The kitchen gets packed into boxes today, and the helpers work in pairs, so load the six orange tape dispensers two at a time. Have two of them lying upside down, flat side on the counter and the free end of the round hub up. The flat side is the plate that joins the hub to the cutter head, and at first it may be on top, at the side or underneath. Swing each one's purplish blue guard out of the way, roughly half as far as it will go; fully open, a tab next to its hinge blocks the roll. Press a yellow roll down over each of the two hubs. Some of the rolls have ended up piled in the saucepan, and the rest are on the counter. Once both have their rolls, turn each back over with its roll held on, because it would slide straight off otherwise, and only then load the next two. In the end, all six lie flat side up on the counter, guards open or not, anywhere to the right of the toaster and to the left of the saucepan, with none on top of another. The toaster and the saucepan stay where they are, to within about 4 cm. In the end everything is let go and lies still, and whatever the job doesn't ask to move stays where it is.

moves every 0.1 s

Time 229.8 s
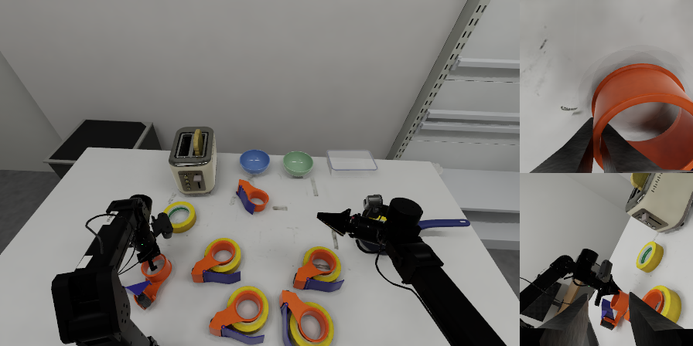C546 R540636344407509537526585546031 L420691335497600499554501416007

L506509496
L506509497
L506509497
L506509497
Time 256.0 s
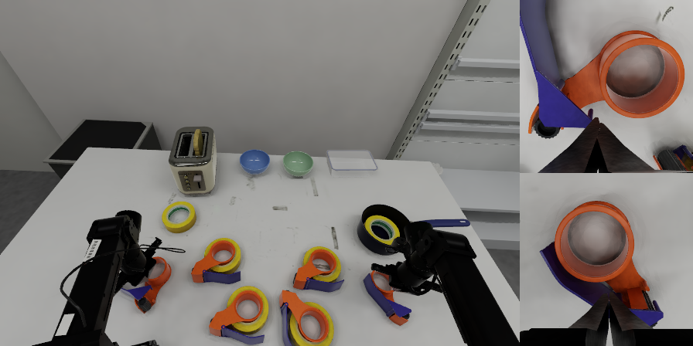C546 R600683315500600502595500470000 L426682316501600499544500590000

R494500490498497501500
R496500492
R497500494
R497500495
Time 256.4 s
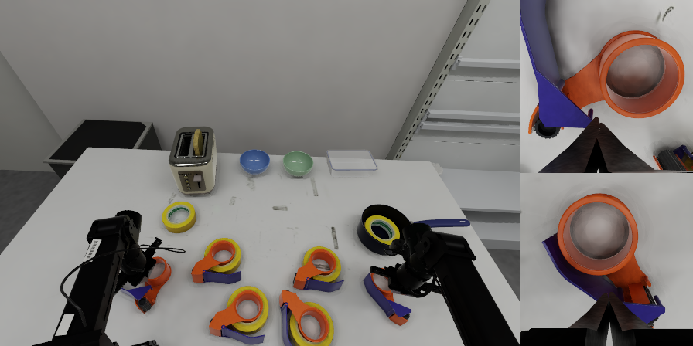C546 R599682314500600501596500472000 L426682316501600499544500590000

R498500495
R498500495
R498500495
R498500495
R498500495
R498500495
R499500496
R499500497
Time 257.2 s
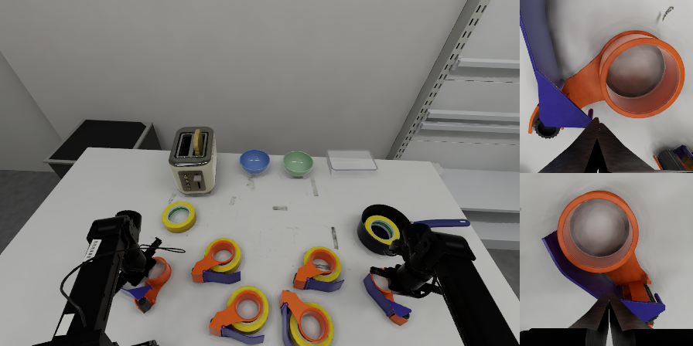C546 R599682313500600500596500472000 L426682316501600499544500590000

hold
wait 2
R502509498 L490502496
R504519496 L479504492
R502520499 L474505491
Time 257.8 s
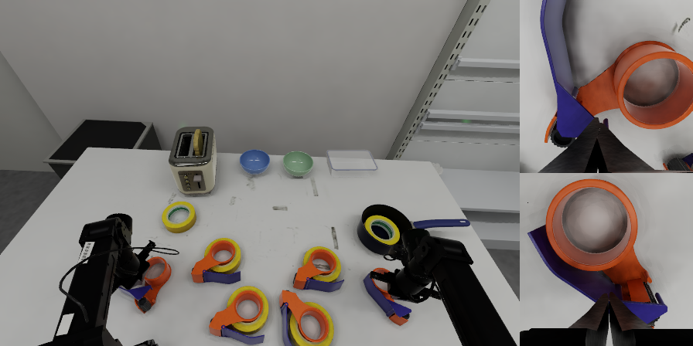C546 R599687311499600498596500472000 L421683313501600498543502590000

R499517503 L474504492
R490509504 L474504492
R482503503 L473505492
R479500503 L473505492
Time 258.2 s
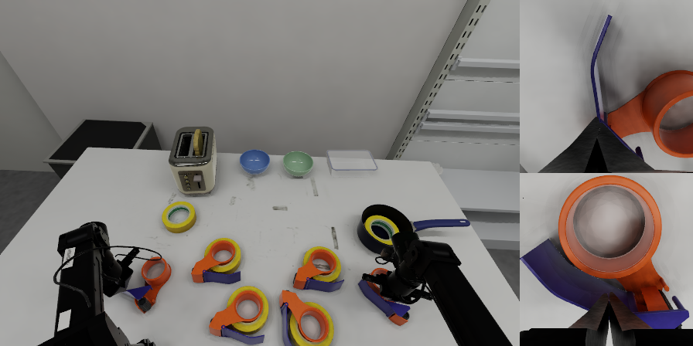C546 R595690312500600499596500474000 L410685309502600497543502590000

R479500503 L473505493
R479500505 L481509496
R480500506 L489514499
R488486506 L497512509
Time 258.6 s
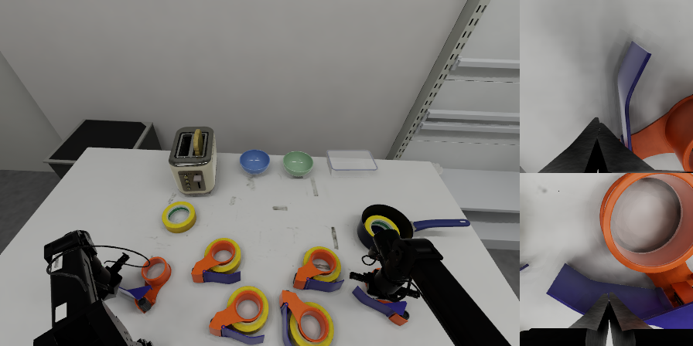C546 R587690313499600499596500473000 L404689307502600497544502590000

R497473504 L501507519
R508470511502499498517 L503502522
R514474517502496497517 L504499522
R516480520502495497513 L504498518502498501500
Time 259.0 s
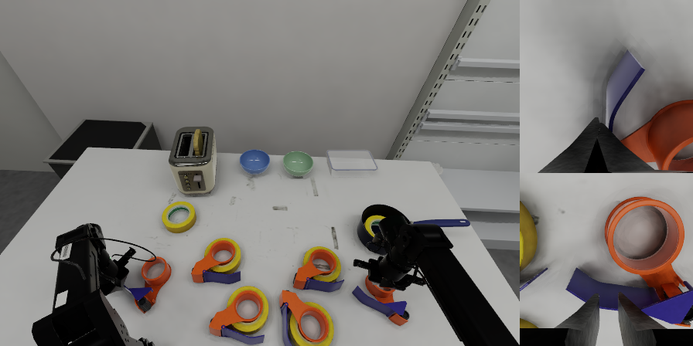C546 R589680319500600502597500475015 L406691313502600497545502589000

R518484523503493496518 L502488512
R520487526504492496516 L500478508
R522489529505491496509 L501474505502500501500
R522493531506491496500 L509483515502505501514
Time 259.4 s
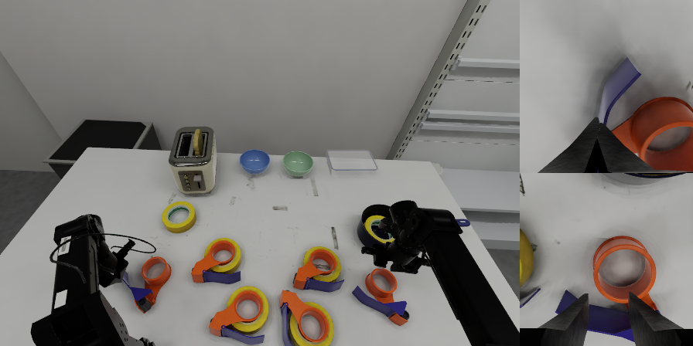C546 R596675328503600507599498483031 L406684316501600498545501589002

R523496534506490496500 L515490528503510502508
R522497534506490496500 L517494534504511503500
R522498533506491495500 L515497536505511503504
R522499532506491495500 L515499537506511504506
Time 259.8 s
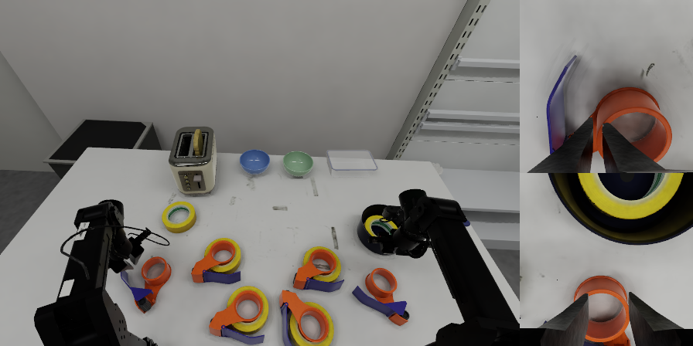C546 R603674339506599513600495493031 L412683325498600501557500582009

R522499533506491496500 L515500539506512504500
R515499524504494497500 L510499528505508503500
R515500524504494497500 L510499527505508502507
R518501527505493497500 L513499532505510503507
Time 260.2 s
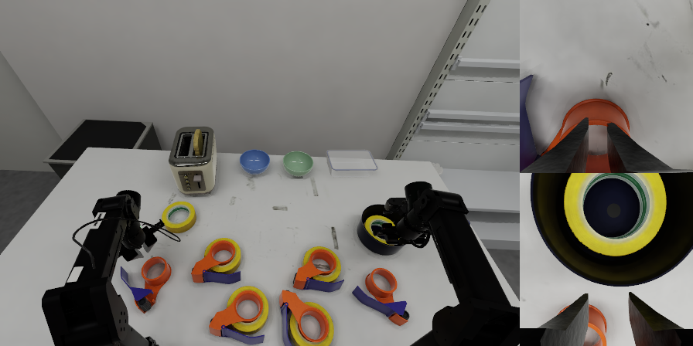C546 R610675349508598519600491502031 L418684337495600506569499573017

R522502533506492496500 L517500540506512503500
R515501524505494497500 L511499528505508502500
R514502524505493497500 L510499528504508503507
R518503528505493497500 L514499533505511503507
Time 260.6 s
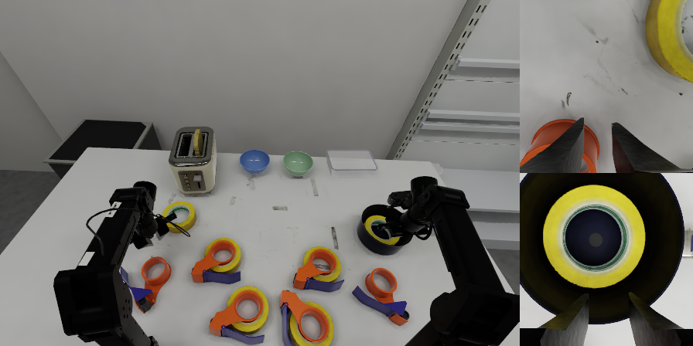C546 R616676358510596524599487509031 L423684348493599510577499563023

R521505534506492497500 L518501539506514503500
R514504524504494498500 L512499528505509502500
R506501512503496499500 L511499528504509503507
R501499505 L514499533505511503507
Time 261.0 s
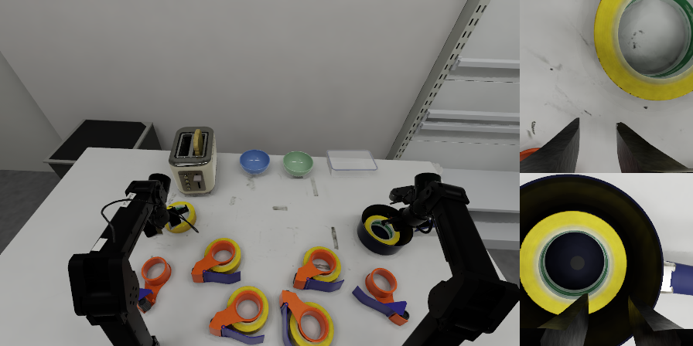C546 R620677365511595528598484515031 L428685358491598515585499552030

R501499504 L518501536505512503500
R501499503 L514500528504509502500
R501499503 L509499524504507502508
R501499503 L509499522504507501508
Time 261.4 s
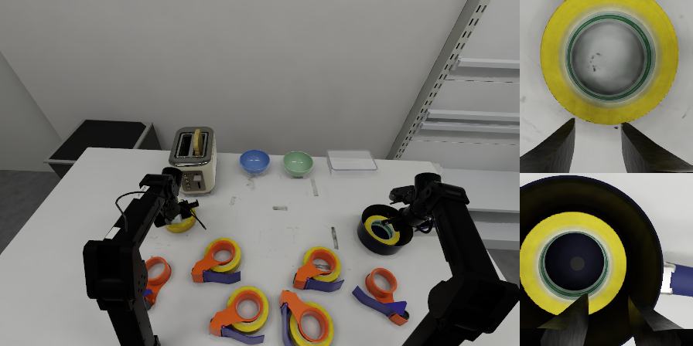C546 R620677365511595528598484515031 L432686366491598519590500543035

R501499503 L510499522504507501500
R501499503 L509499519503506501500
R501499503 L507499516503505501500
R501499503 L506499514503504501500
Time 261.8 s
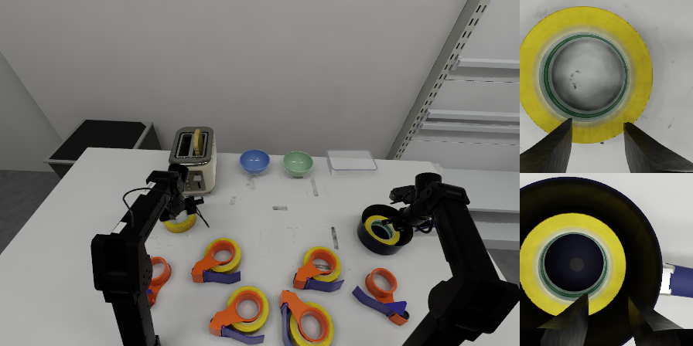C546 R621677365511595529598484515031 L435686372491597522593501535039

R500499502 L505499513503503500500
L506499513503503500500
L506499512502503500500
L506499512502504500500
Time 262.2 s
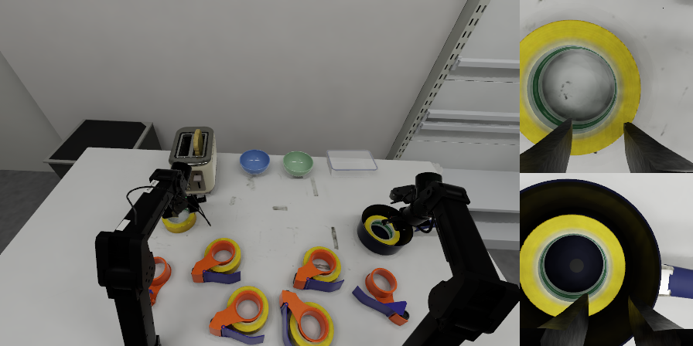C546 R621677366511595529598484515031 L437686375491597524595501532039

L504499509502503500500
L503499506
L503499506
L502499506
L502499505
L502499505
L502499505
L502499505
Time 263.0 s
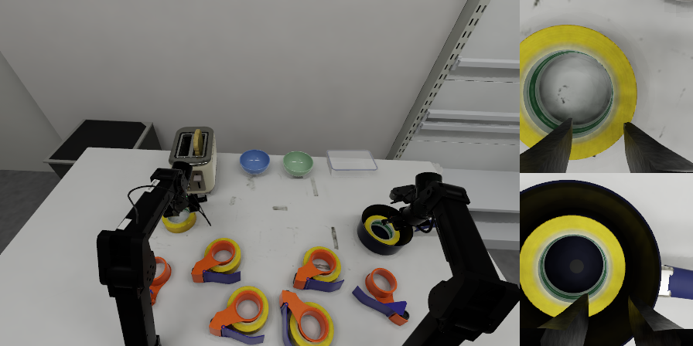C546 R621677366511595529598484515031 L437686376491597524595501531039

L502499505
L502499504
L502499503
L502499501
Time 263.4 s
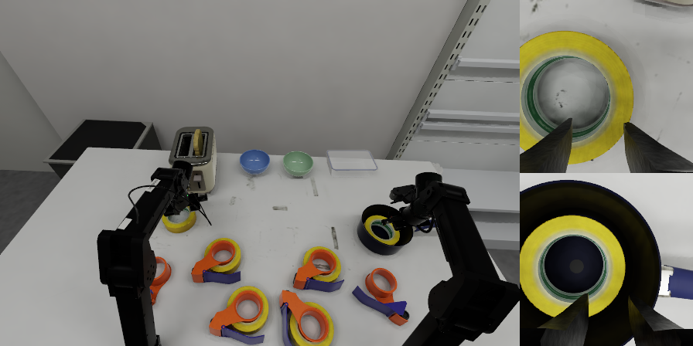C546 R621677366511595529598484515031 L437686377491596525595501530039

L501500500
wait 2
R503506511 L505506511
R506512523 L510511522
R506522517 L509520518
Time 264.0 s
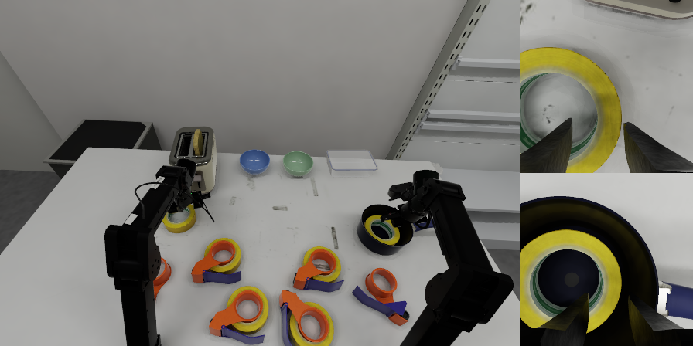C546 R622680371511595530598484515031 L440689382491596525596501529039

R505527506 L505524508
R506528501 L500519503
R506528501 L499516501
R505522502 L499509500500499500461
